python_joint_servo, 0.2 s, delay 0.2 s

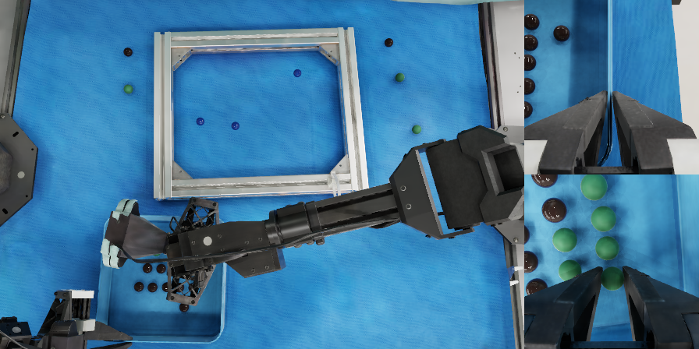R joints 14 49 -33 -4 65 25, -122 102 25, 2 16 -99, 99 -17 0, 14. L joints -65 8 44 -104 -44 54, -258 193 62, 0 -73 -68, -100 0 0, 3. Camera -159 11 791, 21 -3 -98, 2 -100 3
right.servo_j([0.236, 0.852, -0.574, -0.068, 1.142, 0.436])
right.gripper.move(0.014)
left.servo_j([-1.128, 0.142, 0.773, -1.816, -0.765, 0.938])
left.gripper.move(0.003)

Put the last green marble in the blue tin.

right.servo_j([0.235, 0.855, -0.571, -0.069, 1.142, 0.431])
right.gripper.move(0.000)
left.gripper.move(0.000)
